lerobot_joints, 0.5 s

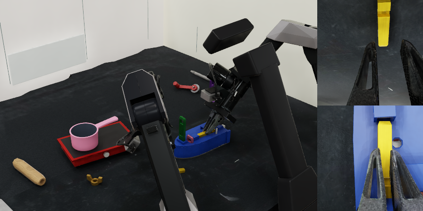R joints 31 93 -58 6 22 -51, 310 -79 61, 10 69 -71, 99 -15 -1, 11. L joints -37 104 -95 59 3 -94, 294 104 57, -13 -22 -97, 85 -52 0, 25. Camera -491 881 843, 64 -60 -49, -68 -73 0
{"right_j1.pos": 31.5, "right_j2.pos": 92.5, "right_j3.pos": -58.5, "right_j4.pos": 6.3, "right_j5.pos": 22.1, "right_j6.pos": -50.7, "right_grip.pos": 12, "left_j1.pos": -36.9, "left_j2.pos": 103.8, "left_j3.pos": -94.5, "left_j4.pos": 58.6, "left_j5.pos": 3.3, "left_j6.pos": -94.4, "left_grip.pos": 27}

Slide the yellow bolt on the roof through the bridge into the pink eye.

{"right_j1.pos": 33.3, "right_j2.pos": 94.2, "right_j3.pos": -60.7, "right_j4.pos": 6.6, "right_j5.pos": 21.4, "right_j6.pos": -50.4, "right_grip.pos": 0, "left_j1.pos": -36.9, "left_j2.pos": 103.8, "left_j3.pos": -94.6, "left_j4.pos": 58.6, "left_j5.pos": 3.3, "left_j6.pos": -94.4, "left_grip.pos": 28}
